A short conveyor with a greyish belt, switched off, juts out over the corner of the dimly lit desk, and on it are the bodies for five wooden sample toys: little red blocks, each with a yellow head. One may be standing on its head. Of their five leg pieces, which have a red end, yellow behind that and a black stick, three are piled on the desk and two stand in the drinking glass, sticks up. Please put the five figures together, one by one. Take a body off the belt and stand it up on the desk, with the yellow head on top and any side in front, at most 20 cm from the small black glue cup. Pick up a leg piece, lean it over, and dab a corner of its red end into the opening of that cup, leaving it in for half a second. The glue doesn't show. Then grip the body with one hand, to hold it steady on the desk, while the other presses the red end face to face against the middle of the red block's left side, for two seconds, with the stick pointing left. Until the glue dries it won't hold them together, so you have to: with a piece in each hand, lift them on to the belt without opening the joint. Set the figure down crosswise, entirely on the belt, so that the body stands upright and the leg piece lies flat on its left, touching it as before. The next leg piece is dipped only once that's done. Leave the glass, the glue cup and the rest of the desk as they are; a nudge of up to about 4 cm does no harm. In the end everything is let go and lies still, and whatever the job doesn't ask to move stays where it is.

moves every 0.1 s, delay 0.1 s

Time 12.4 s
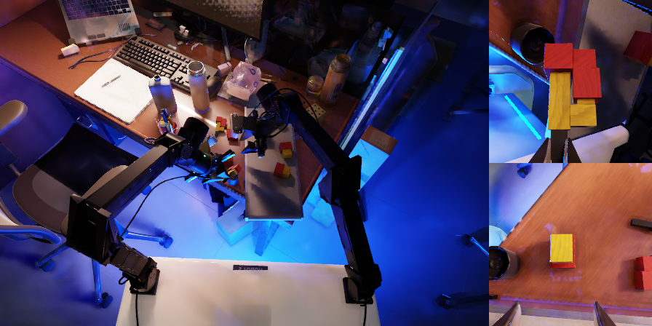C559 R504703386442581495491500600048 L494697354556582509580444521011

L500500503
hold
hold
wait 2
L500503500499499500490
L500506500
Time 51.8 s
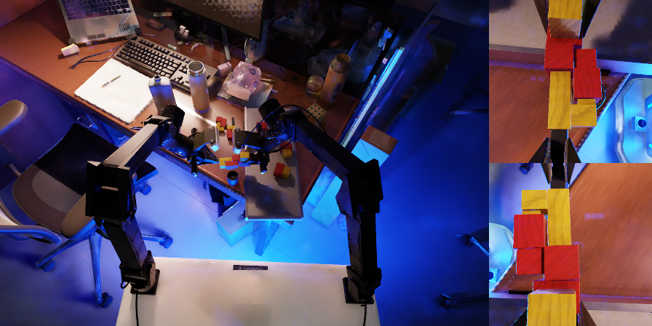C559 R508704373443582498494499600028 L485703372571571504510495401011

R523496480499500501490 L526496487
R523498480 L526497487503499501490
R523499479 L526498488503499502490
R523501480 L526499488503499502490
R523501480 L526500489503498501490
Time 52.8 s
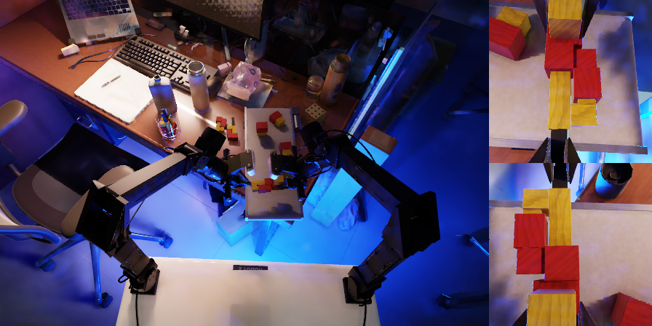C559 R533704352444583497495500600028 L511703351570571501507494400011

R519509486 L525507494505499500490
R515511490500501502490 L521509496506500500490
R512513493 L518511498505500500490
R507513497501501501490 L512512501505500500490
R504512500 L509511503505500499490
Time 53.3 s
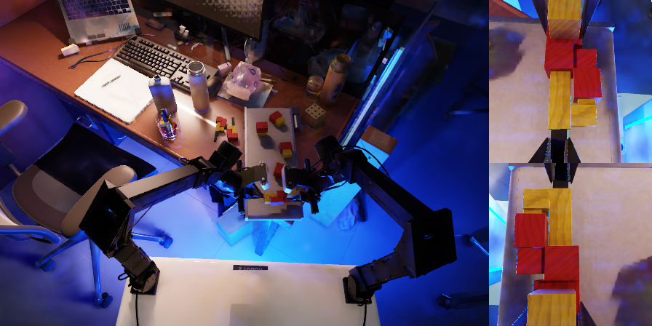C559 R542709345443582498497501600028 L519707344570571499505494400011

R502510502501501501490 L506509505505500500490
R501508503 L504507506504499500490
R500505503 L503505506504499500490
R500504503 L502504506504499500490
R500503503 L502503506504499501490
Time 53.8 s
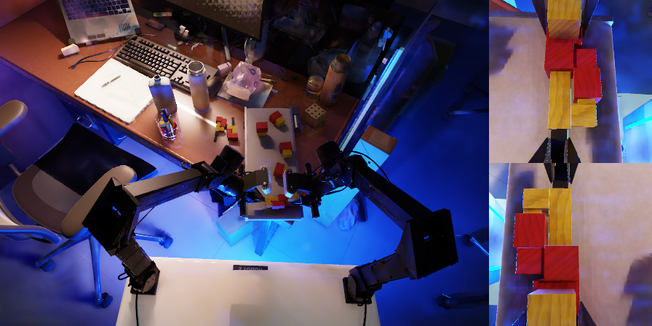C559 R543712344443582498497500600028 L520711343570571499504494400011

R500502503 L502502506504499501490
R500502503 L502502506504499501490
R500502503 L502502506504499501490
R499501502 L502502506504499501490
L501501505503499500490
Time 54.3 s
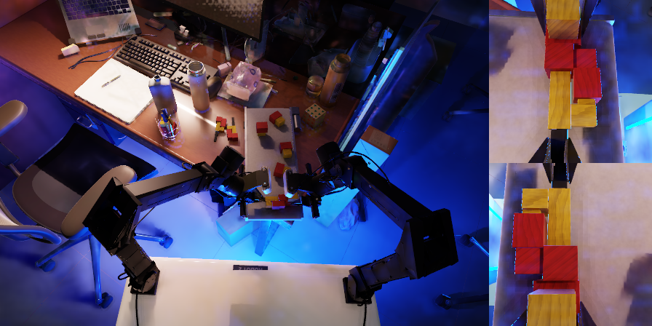C559 R543712344443582499497500600028 L520711343570571499504495400011

L501501505
L501501505
R500500501 L500501505
R501500500 L499502505
R503500500 L497504505
R504500499 L495505504
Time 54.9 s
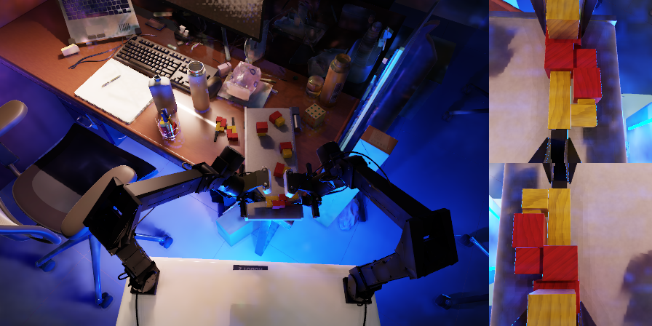C559 R543712344443582499498499600028 L520711344571571500504496400011

R504500499499501500514 L494506504501499501514
R503501499499501499511 L494507504501499502511
R505502499499501498507 L493507505501497504507
R508504497498501496500 L490510508502495506500
R512499497498501495500 L485506508501495506500
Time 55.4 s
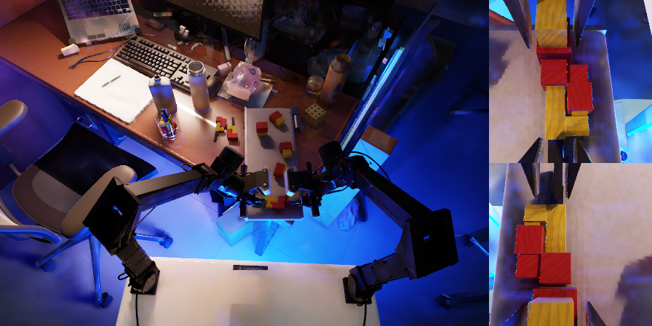C559 R542711345439580499497499600038 L522710343574567497500496400021

R514495498499501495500 L481503508501495506500
R518484500500501497500 L472495511501493506500
R522476501499502499500 L466490514502490506500
R519474512499506506500 L460496530502480506500
R513476521500511514500 L458504543501471506500
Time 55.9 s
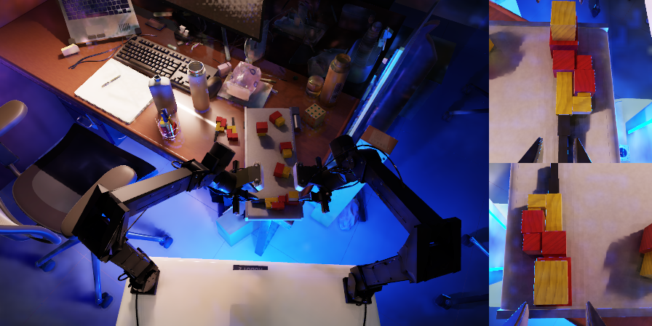C559 R549704347439580502501499600038 L515705345574567501505497400021

R504493535501516522509 L455515559500460506507
R498508545501519527509 L455517567501455505507
R496519539501517522508 L454517572501452504508
R497519531502514517500 L452517572501450504505
R498512518501508510500 L450516571501450504500
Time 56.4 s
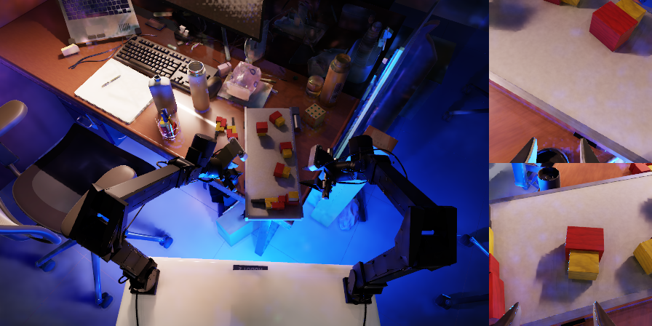C559 R550705362419555521526500597048 L501708370563567539556496417031

R500506509500504505500 L449514571501449503500
R501502503 L449512569501450503500
R502503500 L449511564501452503500
R501503500 L455509547502462503500
R501503500 L461506533502470504500
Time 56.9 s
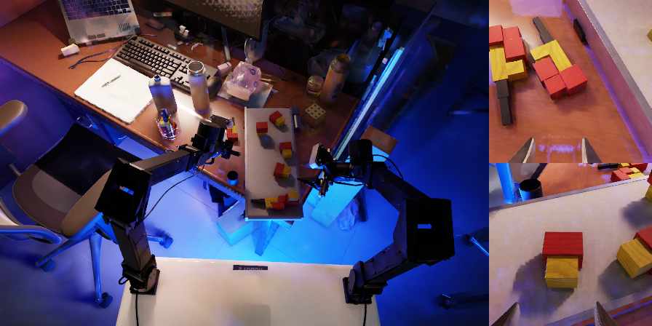C559 R550706366417549526530500595049 L488714399527568568594495467032

R501503500 L471504518501481504500
R501503499 L475503508500487505500
R501502500 L477503504500490506500
L477503504500491506500
L478503503500491506500
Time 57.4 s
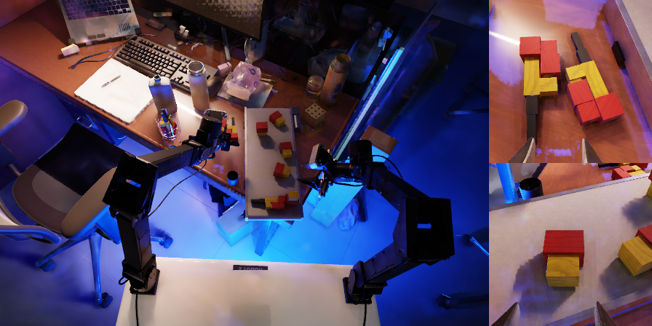C559 R550707365417549526530501595049 L485714404519567572598494480032

L478504503500491506500
L483503502500493505500
L488502502500495504500
L493501501500497502500
L496500500
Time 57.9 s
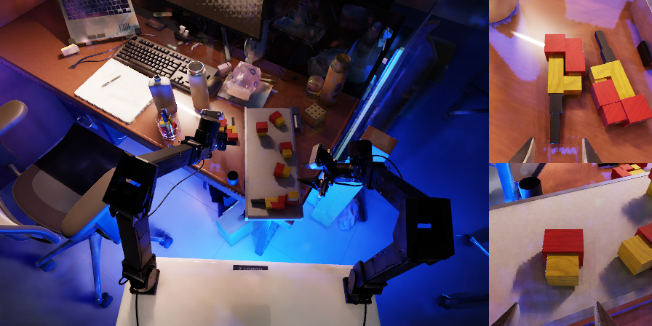C559 R550707365417549526531501595049 L480715405511568573599498487032

hold
hold
hold
hold
R503500492500499498500
R505500485500497496500
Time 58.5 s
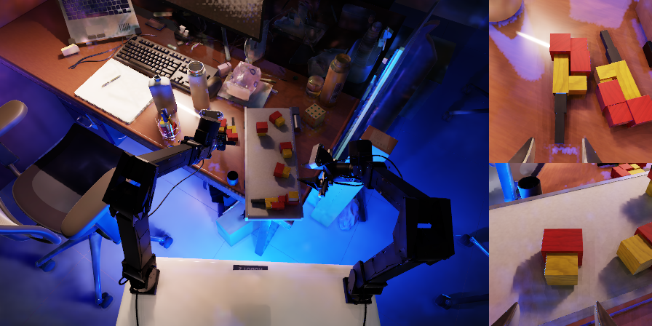C559 R550707365417550526531502595049 L480715405510568573599499488032

R510500468499493490484
R513501455499489485484
R510501453498484479477
R506502458497480475484
R499506473497482477485
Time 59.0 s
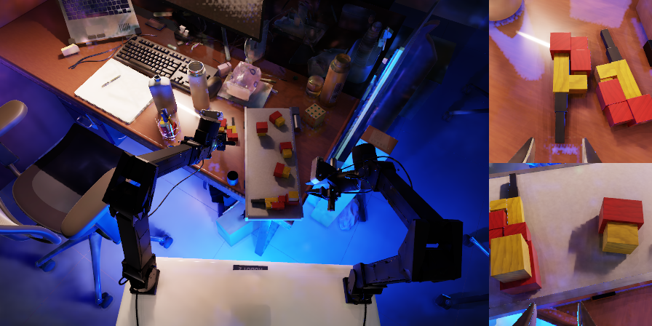C559 R554707350427568513516499599024 L480715405510568573599499488032

R495510484497485481492
R494515494498492489500
R495517497499496495500
R494514499
R493510499
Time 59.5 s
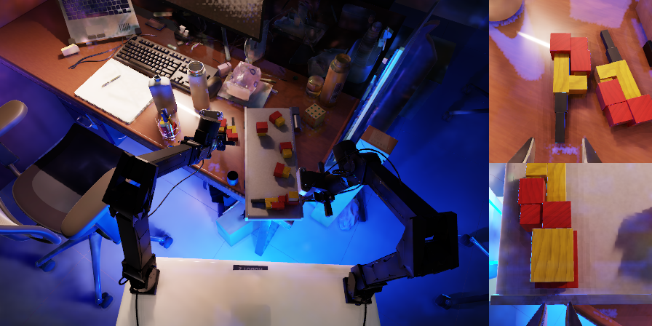C559 R551712345442582499499501600013 L480715405510568573599499488032

R494505499
R494503499
R495502499
R496502498
R497502498
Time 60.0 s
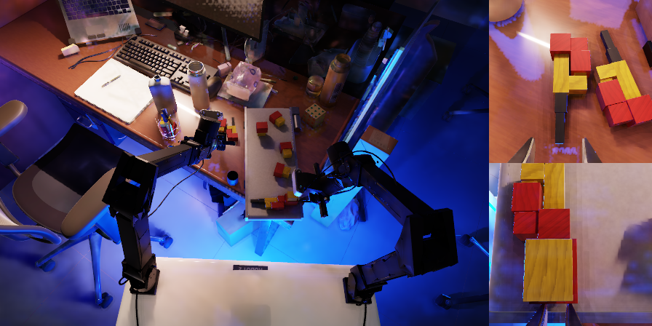C559 R549713345442582499498500600013 L480715405510568573599499488032

R498501498
R499501498
R499501498
R499501498
R499501498
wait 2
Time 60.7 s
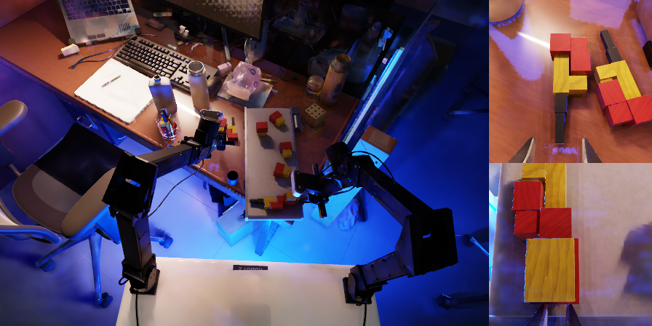C559 R548714345443582498498501600013 L480715405510568573599499488032

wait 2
R503498500 L500503504
R505495500 L500507508
R508487505500501501500 L501513514501500501500
R509481511501502503500 L502518518
R505483524502507511515 L502517518
R499489535502512518515 L502514517
R495494541503517525526 L503509512
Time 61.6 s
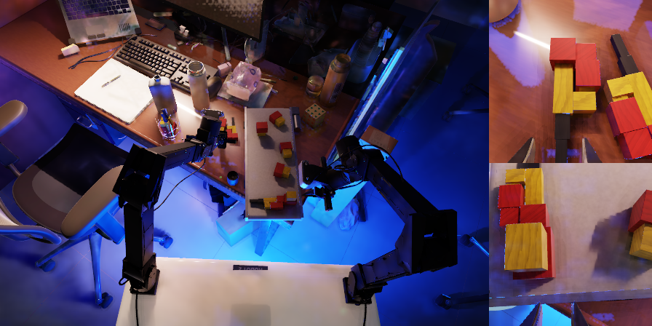C559 R552709351437577504506500600023 L480722412508567574599499489032

R492495542504520530519 L503506507
R493496531504516524514 L502504503
R495493522504512517506 L502503502
R497493511502506510500 L503502501499501500468
R498494506501502505500 L503502501499501500468
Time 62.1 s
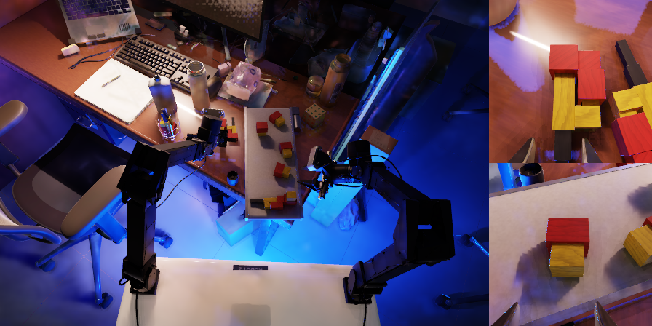C559 R551709365419553526531500595049 L480723414508567574599500490025

R499495502 L502503500499501500483
R499497501 L502504499499501500490
R499497501 L502503499499501500490
R499497501 L501503499499501500490
R500498501 L501503499
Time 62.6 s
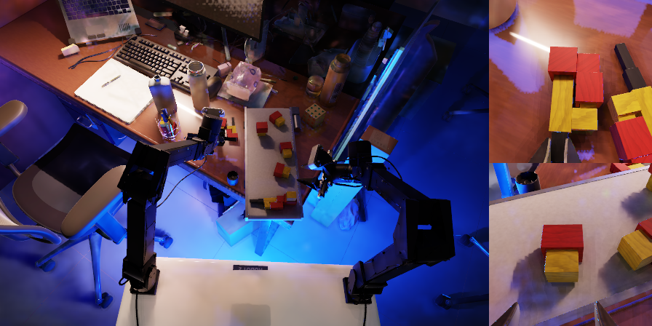C559 R550708365418551527532501595050 L480723415508566574599499490011

R500498501 L501503499
L501503499
L501503498
L500503498
L500502498
L500502498
L500502498
L500502499
L500502499
L500502499
L500502499
L500502499
L500502499
L499502499
hold
R496503501 L500497499
R492505502 L500492499
R485510504 L498482492497500499490
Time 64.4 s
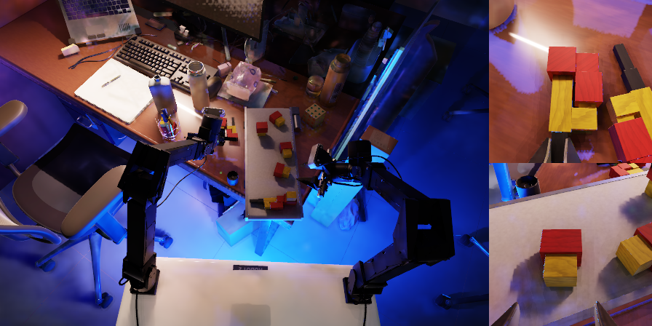C559 R549707366418550527531500595050 L480723415509567574599499489011

R481515506 L497473487496499497490
R482515507 L494465473494497493490
R485513507 L492460463493496488490
R491509506 L489460454489495486490
R496507504 L488465449486494485490
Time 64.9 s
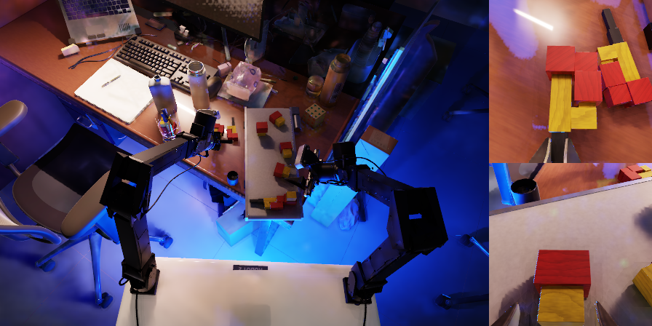C559 R541712368417549526530501595050 L478714400515578561599489489011

R500505503500502499467 L488467445485494485490
R501504501500502499467 L489468444485495484490
R501504501500501498480 L489468443485495484490
R501504500500501498489 L490469443485495485490
R502504500499501498489 L490470442485496485490
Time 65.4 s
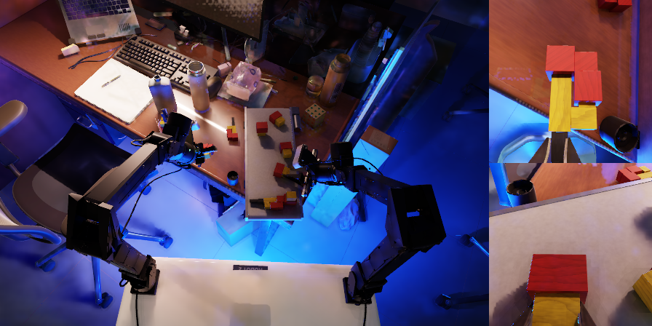C559 R540713369417549527531500595028 L472701370531588537594465504011

R502504500499501498489 L490471442484496485490
R502504500 L491472444485496486490
R502504500 L492473447486496487490
R502504500 L494477462491498490490
R502504500 L496482474494499493490
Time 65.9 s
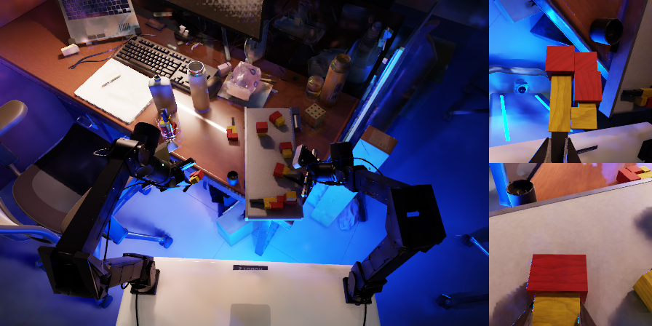C559 R540713369417549527531500595028 L466690342549586513583450523011

R502504500 L498489490499500496490
R502503500 L499493500503500499490
R501503500 L500494505505500500490
R501503500 L499495506505500500490
R502503500 L499495506505500500490
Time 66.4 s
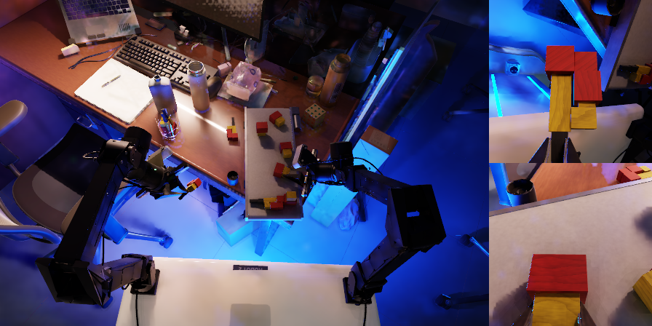C559 R540713369417549527531500595028 L466687336553585508581447527011

R502503500 L500495506505500500490
R501503500 L500496505504499500490
R501503500 L500497504
R501503500 L499499502
R502503500
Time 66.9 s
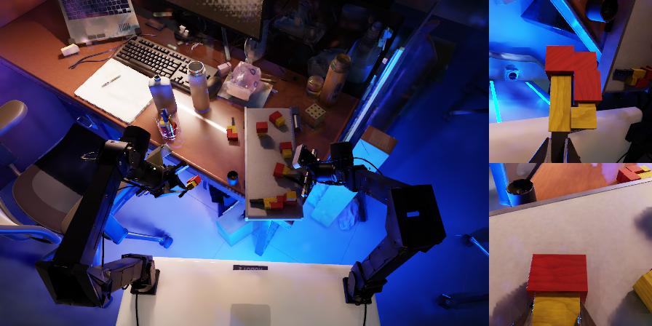C559 R540713369417549527531500595028 L466686338553584511580446525010

R501503500
R501503500
R501498500
R501494500
R498485501503497496490
R494476501507492493490
R484471502514481488490
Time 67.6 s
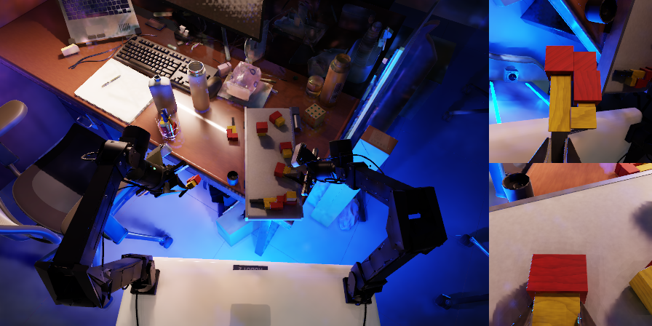C559 R540712369421555527531499595028 L466686338553584512580446525010

R475469503519472485490
R468475503522468481490
R466481503522467479490
R462484505522466479490
R461487507522467479490
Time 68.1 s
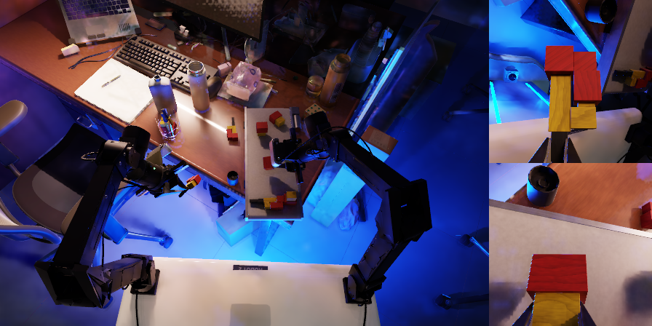C559 R529703373438577514483469594028 L465686338553584512580446525011

R459491508522467479490
R457492509522467479490
R457496510522468479490
R458499509521468478490
R460503509521468478490
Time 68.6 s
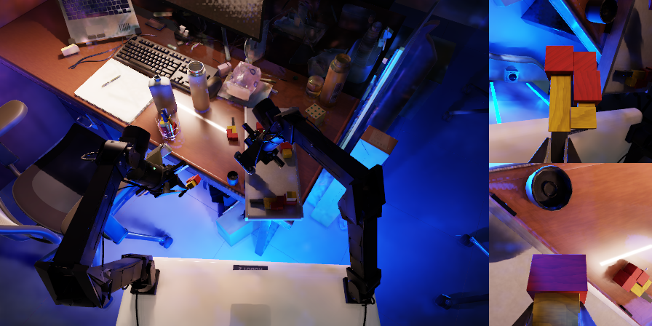C559 R510703379468593518427464558028 L465686338553584512580446525011

R462506509521468478490
R466509509521469479490
R468511509520469479490
R473513508517474483490
R478515506514478487490
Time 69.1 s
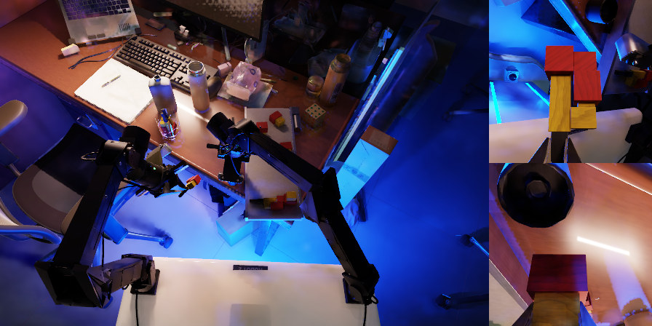C559 R496711383496592539400493506028 L465686338553584512580446525011

R484513505508487495490
R487512505504493501490
R490506503501497505490
R490501502500498506490
R491501500498498505490
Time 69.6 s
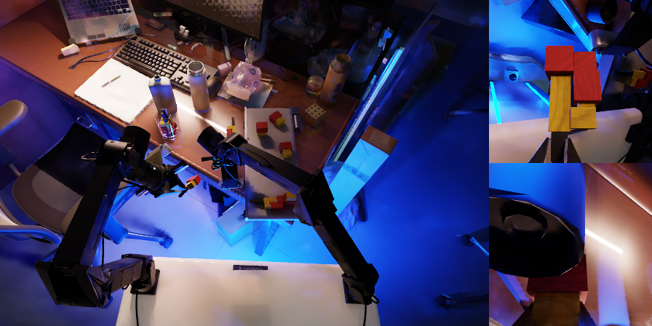C559 R494717385502587548401506492028 L465686338553584512580446525011

R491500499498498505490
R491500499498498505490
R491500499498498505490
R491500499498498505490
R492500499498498505490
R494500498498498503490
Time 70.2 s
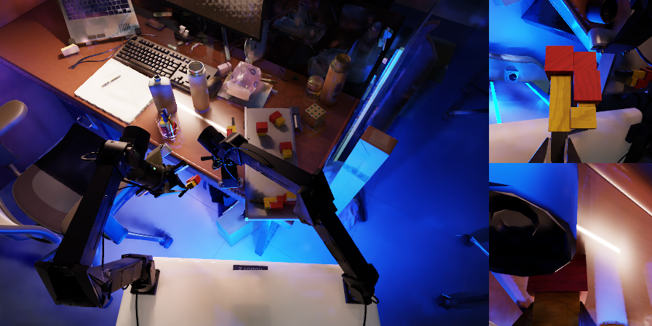C559 R493717385499588548400504491028 L465686338553584512580446525011

R497500498
R497500497
R497500497
R498500497
R499500498
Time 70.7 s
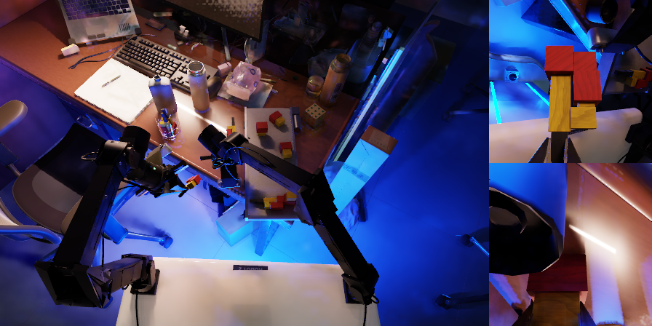C559 R492717385497588547401502490028 L465686338553584512580446525011

hold
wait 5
R500499499
hold
R500497500500501500514
R501496501501501500512
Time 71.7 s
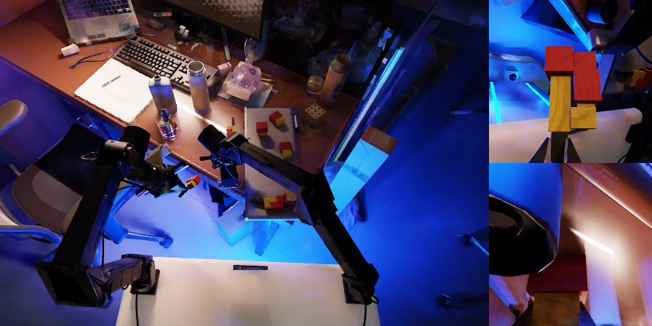C559 R491718384496589546401501489029 L465686338553584512580446525011

R502495504502501500508
R504494508504502500500
R504489506504503500500
R504483505504503500500
R505472499504503500500
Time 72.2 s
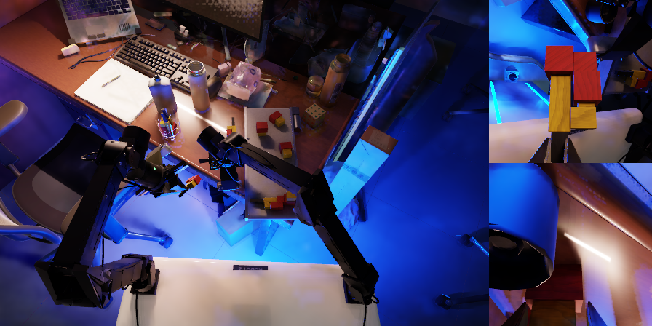C559 R491718382496590543401501487039 L465686338553584512580446525011

R505465495504503501500
R507466496501509505500
R509470499497514509500
R512482505491523514505
R514489510487529518505
